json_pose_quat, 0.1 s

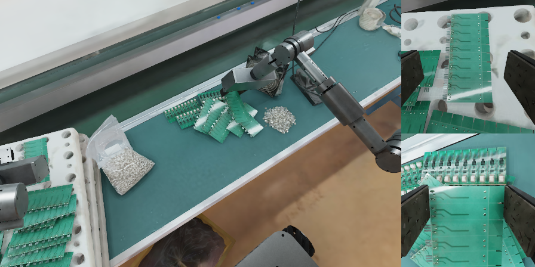R 628 -226 90, 45 9 -89, -29 -93 -24, 60. L 685 420 217, 63 -9 -77, -28 -95 -12, 69. Camera 217 215 810, 40 -30 -86, -59 -80 0
{"right": {"position": [0.628, -0.226, 0.090], "rotation": [0.085, -0.956, 0.172, -0.222], "gripper": 0.060}, "left": {"position": [0.685, 0.420, 0.217], "rotation": [0.009, -0.928, 0.154, -0.340], "gripper": 0.069}}

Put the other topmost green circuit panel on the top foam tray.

{"right": {"gripper": 0.054}, "left": {"position": [0.684, 0.419, 0.215], "rotation": [0.006, -0.927, 0.153, -0.341]}}
